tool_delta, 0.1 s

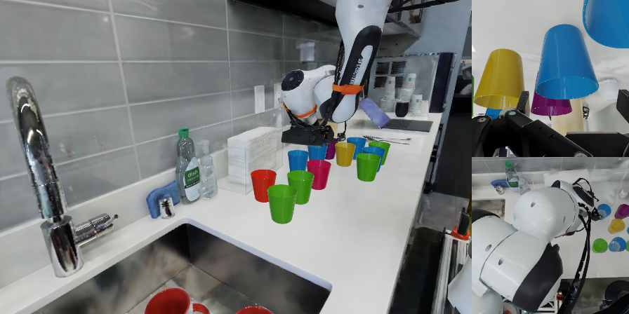R 292 271 960, 40 71 58, -83 1 55, 88. Camera 375, -1 31 95, 100 4 0

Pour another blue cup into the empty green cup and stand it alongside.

R503502532499499501500
